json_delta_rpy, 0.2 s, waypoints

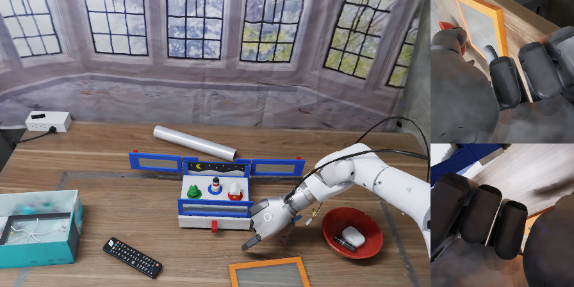R 500 -127 42, 26 2 -96, 12 -99 1, 91, tips -64 -109 235, -61 -221 235, -17 -140 136, 2 -141 135, 18 -144 125. L 296 -1 66, -12 -94 -33, 77 12 -62, 27, tips -59 146 227, -58 181 227, -28 144 137, -6 148 132, 11 151 128. Camera -40 31 918, 72 -2 -69, 0 -100 3

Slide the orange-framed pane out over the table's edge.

{"right": {"position": {"x": -0.2, "y": 0.2, "z": 0.1}, "rotation": {"roll": 0.0, "pitch": 0.1, "yaw": 0.1}, "grip": 1.00, "index": {"index_x": 0.0, "index_y": 0.1, "index_z": 0.0}}, "left": {"position": {"x": -14.9, "y": -7.3, "z": 3.8}, "rotation": {"roll": -4.5, "pitch": 7.7, "yaw": 4.2}, "grip": 0.35, "thumb": {"thumb_x": -0.5, "thumb_y": -1.0, "thumb_z": 0.3}, "index": {"index_x": -0.4, "index_y": 1.1, "index_z": 0.3}, "middle": {"middle_x": 0.0, "middle_y": -0.1, "middle_z": 0.2}, "little": {"little_x": 0.0, "little_y": 0.1, "little_z": -0.1}}}
